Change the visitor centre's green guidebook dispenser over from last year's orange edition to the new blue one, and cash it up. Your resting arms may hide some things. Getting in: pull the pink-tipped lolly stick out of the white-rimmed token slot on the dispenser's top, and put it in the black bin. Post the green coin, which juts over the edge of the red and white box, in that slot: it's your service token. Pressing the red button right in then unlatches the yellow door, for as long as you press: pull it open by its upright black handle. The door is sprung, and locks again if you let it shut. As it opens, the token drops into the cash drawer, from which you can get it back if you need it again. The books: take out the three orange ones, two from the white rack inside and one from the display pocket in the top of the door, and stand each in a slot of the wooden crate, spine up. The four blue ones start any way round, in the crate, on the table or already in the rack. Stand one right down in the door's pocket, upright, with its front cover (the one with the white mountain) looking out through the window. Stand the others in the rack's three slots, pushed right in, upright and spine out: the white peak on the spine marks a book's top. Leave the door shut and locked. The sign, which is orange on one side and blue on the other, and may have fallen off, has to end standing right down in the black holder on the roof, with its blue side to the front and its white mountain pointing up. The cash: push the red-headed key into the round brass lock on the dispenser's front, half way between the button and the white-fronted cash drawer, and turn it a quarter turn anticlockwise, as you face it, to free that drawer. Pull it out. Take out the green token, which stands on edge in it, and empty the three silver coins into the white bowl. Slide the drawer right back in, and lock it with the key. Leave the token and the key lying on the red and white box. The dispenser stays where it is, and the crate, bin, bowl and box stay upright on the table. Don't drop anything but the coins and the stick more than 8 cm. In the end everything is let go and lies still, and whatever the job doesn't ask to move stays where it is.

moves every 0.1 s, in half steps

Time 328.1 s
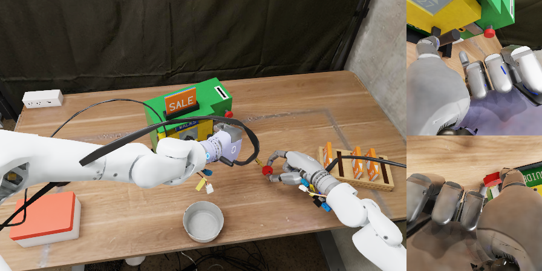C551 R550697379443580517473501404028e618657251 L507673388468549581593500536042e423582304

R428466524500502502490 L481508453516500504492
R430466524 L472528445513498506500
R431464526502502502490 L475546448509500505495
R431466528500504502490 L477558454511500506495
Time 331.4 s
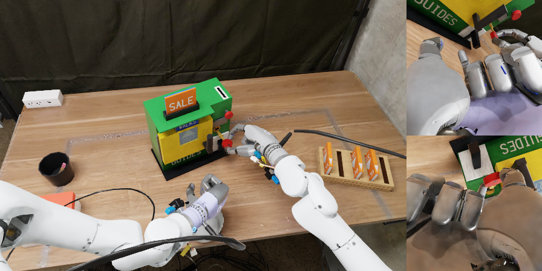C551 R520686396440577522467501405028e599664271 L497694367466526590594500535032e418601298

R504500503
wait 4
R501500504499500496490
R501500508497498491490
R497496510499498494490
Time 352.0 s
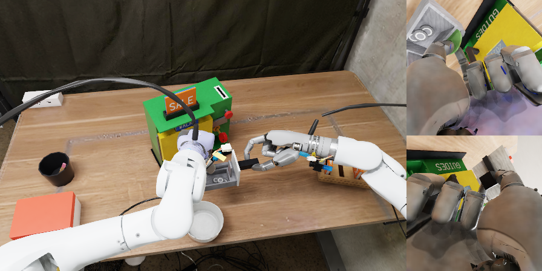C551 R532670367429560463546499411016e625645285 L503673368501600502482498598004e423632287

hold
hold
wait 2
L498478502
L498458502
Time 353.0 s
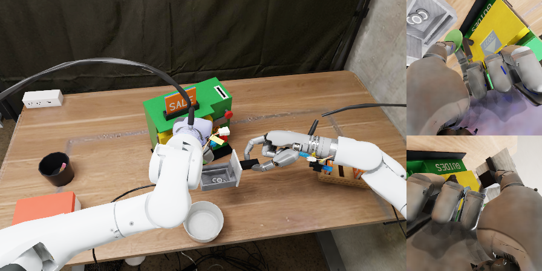C551 R532671367429560462546499411015e625645284 L500661369503600499479501598000e421627289

L431504512486484496500
L434516508488486496500
L433532500486486496500
L430540498484484496500
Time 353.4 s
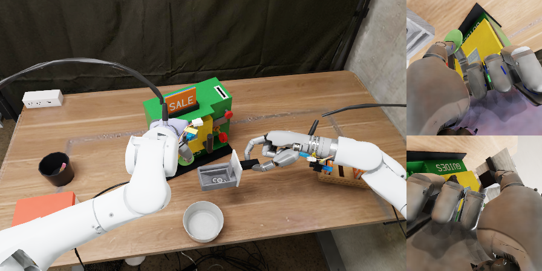C551 R532671367429560463546499411015e625645284 L487665370507599491469511595000e416626284

L454526499488490496500
L452524497490490497500
L442530493488488496500
L428536491486486496500
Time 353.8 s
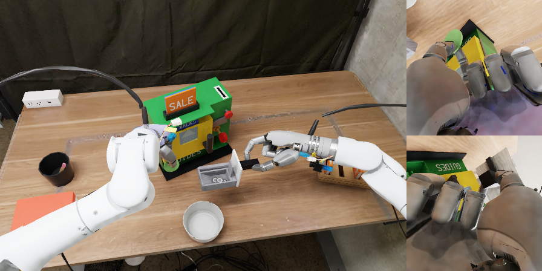C551 R532671367429560463546499411015e625645284 L477671369511598484462519591000e412626279

L452524495490490499500
L450522495490490497500
L443528491487488494500
L427532491487484494500
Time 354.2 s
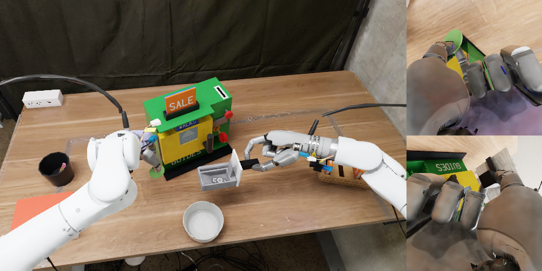C551 R532671367429560463546499411015e625645285 L466676368516596477456527586000e409625274

L450522495490490497500
L451522493491492495500
L443528491487490492500
L427534491485484492500
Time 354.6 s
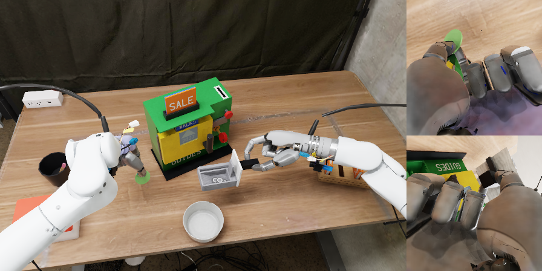C551 R532671367429560463546499411015e625645285 L455681367522593471452536580000e407625270

L450522495491490495500
L451520491491490491500e485486480
L441524487488488486500e483482475
L421528486486484488500
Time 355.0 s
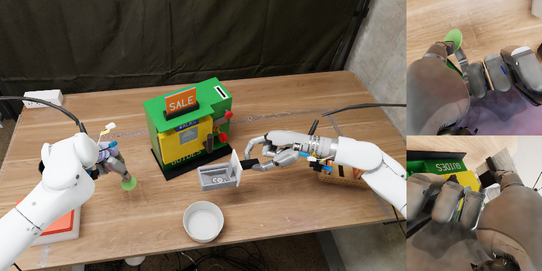C551 R532671367429560463546499411015e625645285 L444685365532589466449546573000e404623265

L447518492491490493500
R498502498500496498490 L449514488493490491500
R497504493501494494490 L442516481492490485500
R495506491501494490490 L422520478488486484500
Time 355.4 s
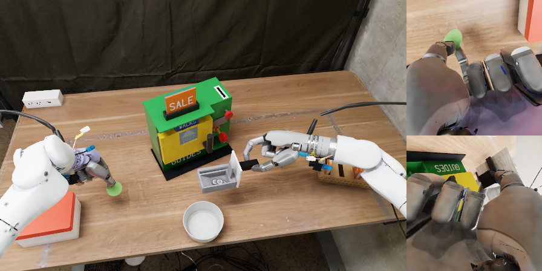C551 R532671367432562461548498412015e624644286 L434689362542583464448555566000e402621261

R499506494501496492490 L446514486492490489500
R499508492503494490490 L448506484496490489500
R498512488504490484490 L443502477494488485500
R496512485505488482490 L423502474492486487500
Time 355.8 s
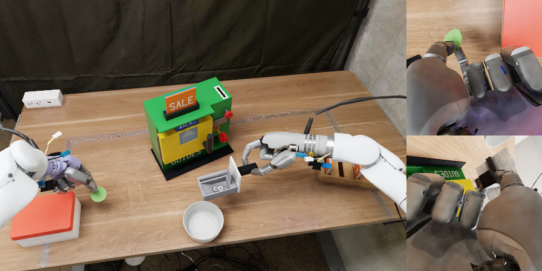C551 R531673364439568459552496415015e625643287 L422690359552577464449562559000e400619257

R497506491504492488490 L448502482495492491500
R498508490504492488490 L450494482499492492500
R496514483505490482490 L443486477499492492500
R497516481505488481490 L423482476499490494500
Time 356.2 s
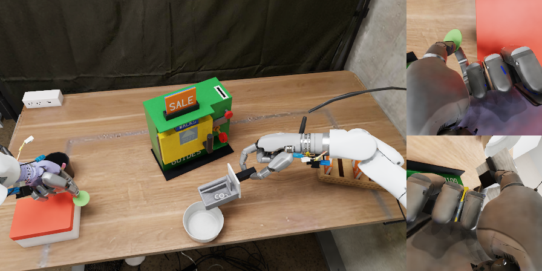C551 R530675362449574457557493418015e625641289 L411688355559573466449566556000e399616253

R498508488504492488490 L450486484499494494500
R499508492503492490490 L456488483
R500510490504492488490 L460484484501498496500e500502486
R500508490504492488490 L454484485e500504486
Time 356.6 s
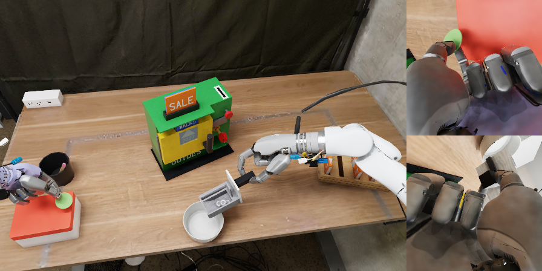C551 R530677360456579457562491422015e625640291 L402685352561572468450567554000e398614251

R499506492501494490490 L465488489502496498500
R501508494501496492490 L475490490
R501506496501498494490 L481492491
R503506496501498494490 L487502494e505518497
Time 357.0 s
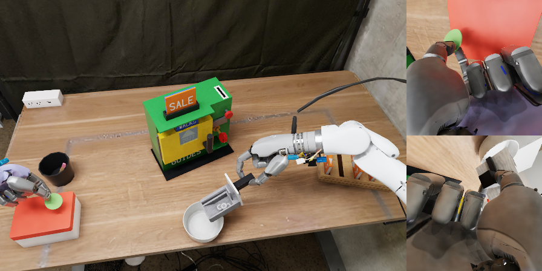C551 R529677358461581456563489423015e625640292 L397683350562572469449567554000e398614249

R503506496501496492490 L493510495e507526497
R503506496503496492490 L498514498501498496500
R501504496503498494490 L496512497
R501506494501498494490 L492514497
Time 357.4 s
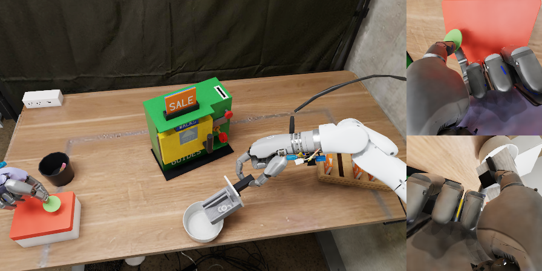C551 R529678358465583457565488425015e625639292 L395685350563572470449567554000e399617249

R503506496 L494512497
R502506498 L499508496
R504504501 L502504498e505514497
R504504501 L502502498e504514499
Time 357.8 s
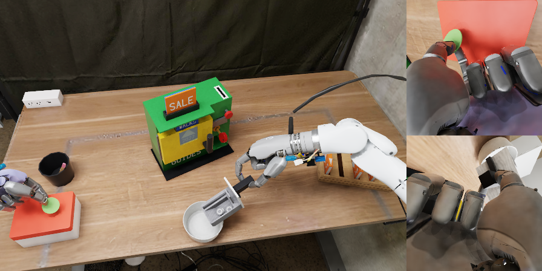C551 R529678357466583456565487425015e625639292 L394687350563572470449567554000e399618249

R504502501 L504500501
R504502501
R502502500
R502502500
R504502501
R504504501
R504504501
R504502501
R502502498
R502502498
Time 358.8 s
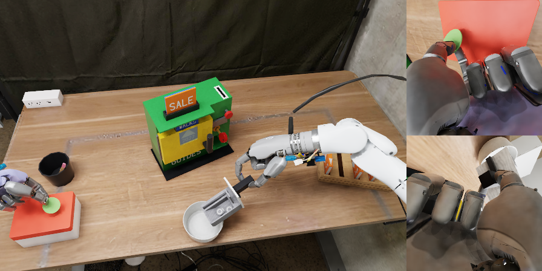C551 R529678357466583456565487425015e625639293 L395687350563571470449568554000e399619250

R504504501
R504504501
R504504501
R504504501
R504504501
R491488495507500483490 L500510500
R479474489513500468490 L500520500
R466458483517496466490 L500528500
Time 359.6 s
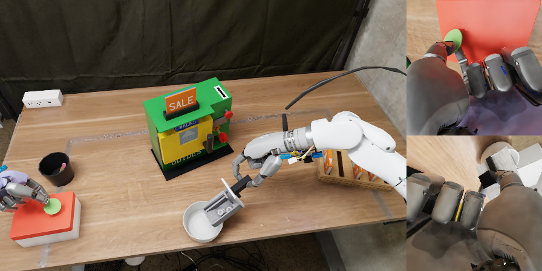C551 R527676356478589461562482424015e626637294 L395689350563571470449568554000e400620250

R466460483517496466490 L500528500
R468468483515498468490 L500518500500500500516
R466470485514498472490 L500506502500500500516
R472478486511498479490 L500502502500500500510
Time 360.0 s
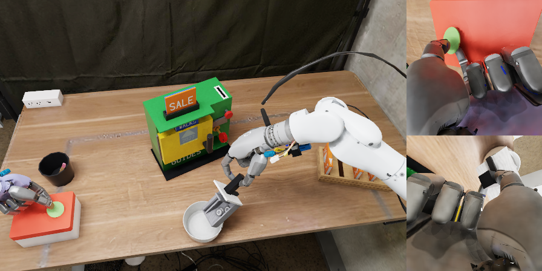C551 R521671353499595470558476422015e623634301 L395692349563571470450568554013e400621250

R475482488511498483490e490472539
R481488491509500483490e494466538 L488496512
R487492494509500483490 L475492520
R487494492506500485490 L467480529
